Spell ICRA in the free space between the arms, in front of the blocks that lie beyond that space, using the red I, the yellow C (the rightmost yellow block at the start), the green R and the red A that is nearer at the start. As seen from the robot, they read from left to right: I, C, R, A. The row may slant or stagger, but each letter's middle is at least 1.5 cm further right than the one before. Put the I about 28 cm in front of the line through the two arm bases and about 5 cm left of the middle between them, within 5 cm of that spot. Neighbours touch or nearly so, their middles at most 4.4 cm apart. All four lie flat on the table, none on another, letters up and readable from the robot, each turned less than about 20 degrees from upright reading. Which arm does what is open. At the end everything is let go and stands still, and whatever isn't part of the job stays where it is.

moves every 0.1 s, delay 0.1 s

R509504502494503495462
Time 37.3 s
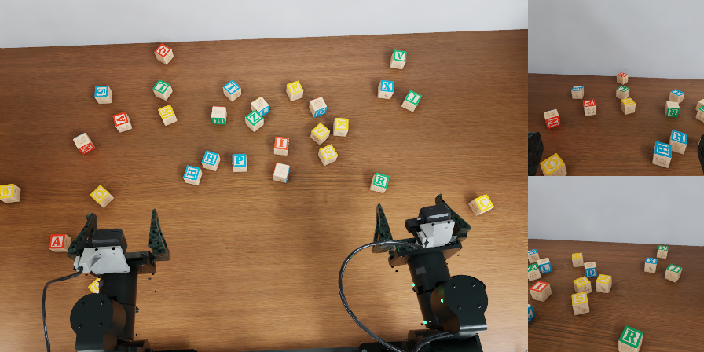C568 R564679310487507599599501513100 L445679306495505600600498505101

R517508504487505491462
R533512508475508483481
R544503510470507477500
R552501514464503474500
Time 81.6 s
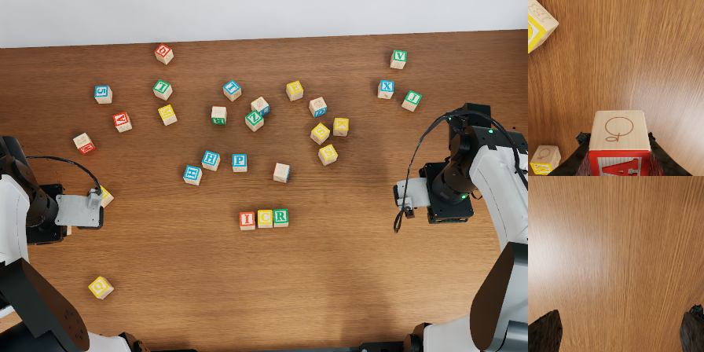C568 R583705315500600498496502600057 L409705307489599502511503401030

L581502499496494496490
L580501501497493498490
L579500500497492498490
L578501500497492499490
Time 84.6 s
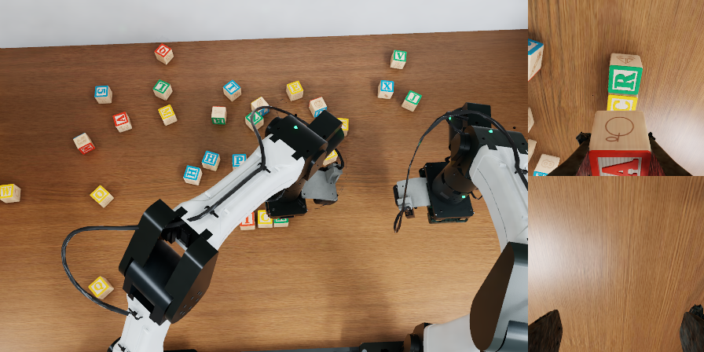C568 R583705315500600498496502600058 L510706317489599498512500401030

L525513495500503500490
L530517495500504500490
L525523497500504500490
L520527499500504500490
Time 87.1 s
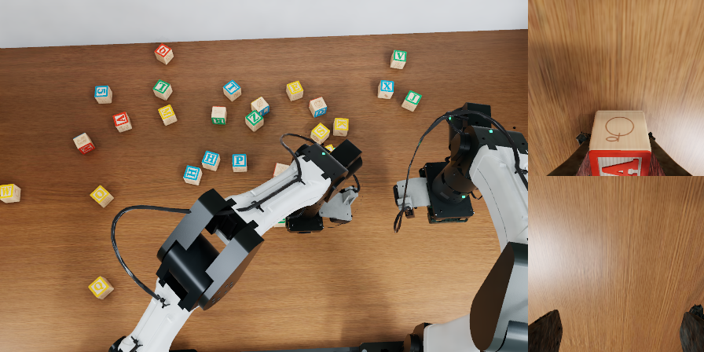C568 R583705315500600498496502600058 L519726315488599498505498400034

L500498500500500499519
L501498501
L501498501
L501497502
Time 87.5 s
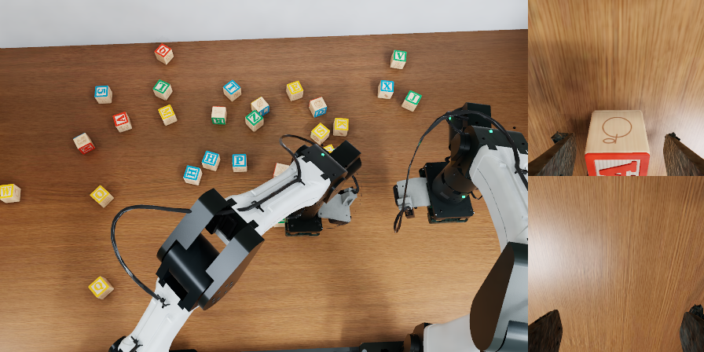C568 R583705315500600498496502600058 L519727315488599497504498400057

L507480506504500497500
L512463511507500494500
L511448511507500493500
L509437510506500493500
L487442504503500495500
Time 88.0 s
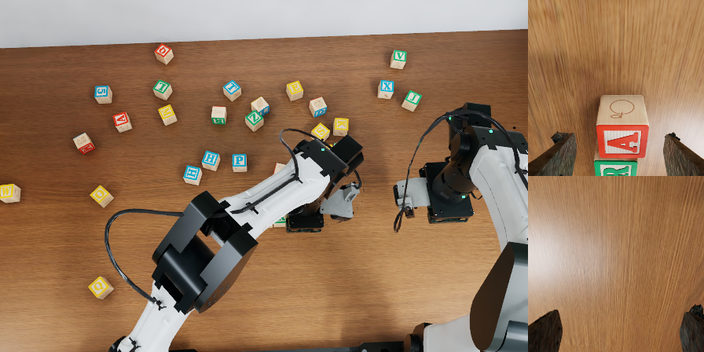C568 R583705315500600498496502600058 L520719316489599499504499400057

L466453500501500497500
L440470495498500498500
L425484489495501499500
L421491488496502498500
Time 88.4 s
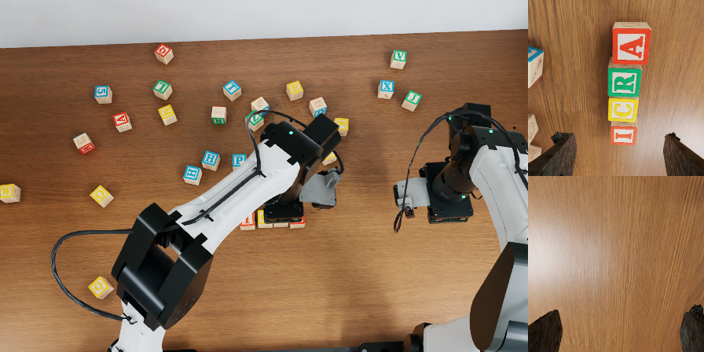C568 R583705315500600498496502600058 L506706316491600499507500400057

L424491491498504495500
L427491492500505494500
L428493493501506493500
L439498493501507494500
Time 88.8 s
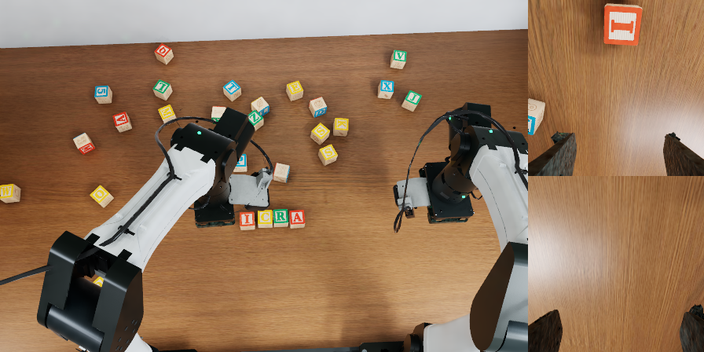C568 R583705315500600498496502600058 L477703313494600497511498401057

L448502493500508495500
L469507495500508496500
L483510496500507496500
L496507497500506497500
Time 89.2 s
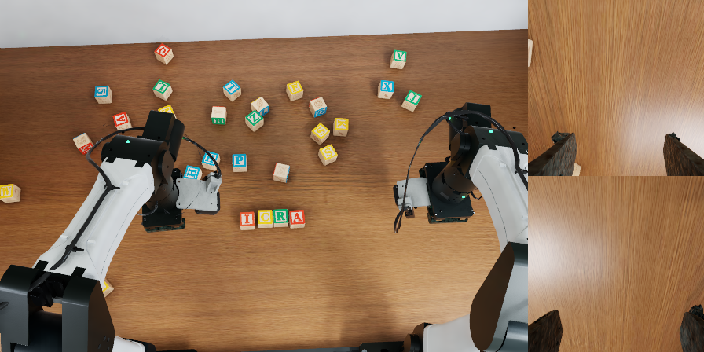C568 R583705315500600498496502600058 L459705312497600498509499400057

L501502497499504497500
L504499499500502497500
L504498499
L504498499
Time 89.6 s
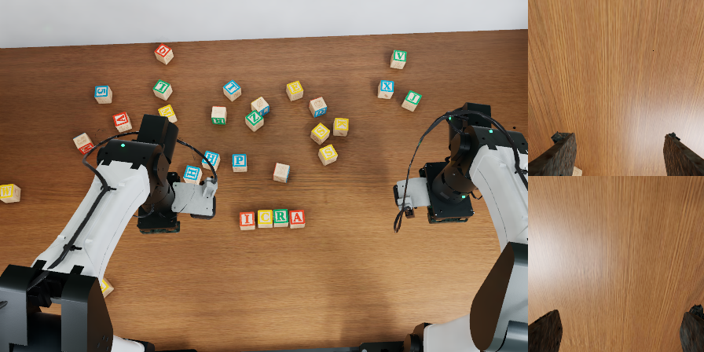C568 R583705315500600498496502600058 L457706312498600498505498400057

L504498499
L503499499
L502500499
hold
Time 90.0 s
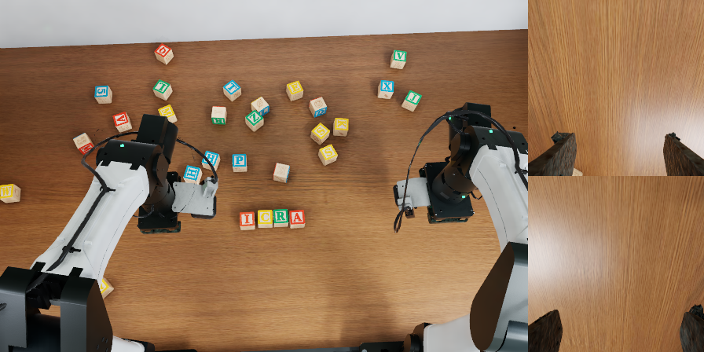C568 R583705315500600498496502600058 L458706312499600498505498400057

hold
hold
hold
hold
